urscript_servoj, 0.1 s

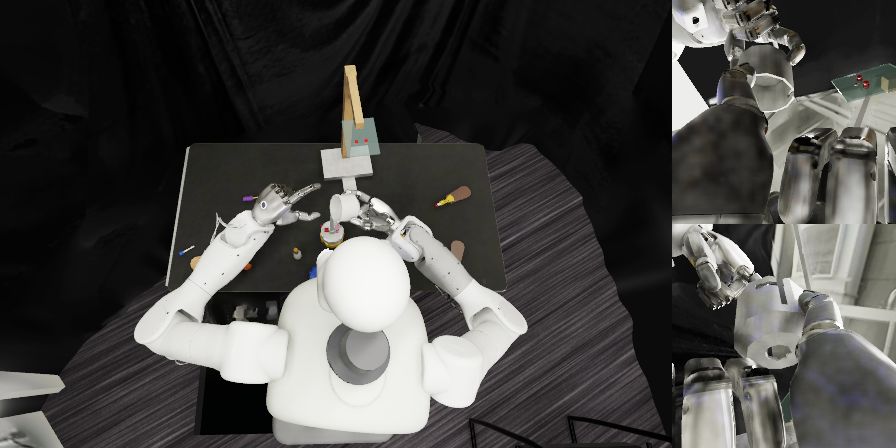R joints 35 -44 35 106 -34 9 7, 382 37 347, -31 87 39, -87 -43 26, 71, tips -51 -61 203, -49 -146 202, -17 -80 100, 3 -81 93, 21 -87 83. L joints 6 -55 68 111 -106 -37 30, 405 128 364, 41 -89 -22, 44 -2 90, 89, tips -48 55 200, -49 159 199, -13 80 100, 8 81 93, 26 87 83. Camera 1 43 1275, 35 2 -94, 9 -100 1
servoj([0.6125, -0.7749, 0.6042, 1.8448, -0.5913, 0.1508, 0.1279]) # right
rq_move(63) # right
set_thumb([-0.051, -0.061, 0.203]) # right
set_index([-0.049, -0.146, 0.202]) # right
set_middle([-0.017, -0.080, 0.100]) # right
set_ring([0.003, -0.081, 0.093]) # right
set_little([0.021, -0.087, 0.083]) # right
servoj([0.1109, -0.9685, 1.1929, 1.9329, -1.8531, -0.6530, 0.5151]) # left
rq_move(17) # left
set_thumb([-0.048, 0.055, 0.200]) # left
set_index([-0.049, 0.159, 0.199]) # left
set_middle([-0.013, 0.080, 0.100]) # left
set_ring([0.008, 0.081, 0.093]) # left
set_little([0.026, 0.087, 0.083]) # left

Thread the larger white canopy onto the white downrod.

rq_move(180) # right
servoj([0.2825, -1.1313, 1.0781, 1.9978, -1.8442, -0.5845, 0.5207]) # left
rq_move(11) # left
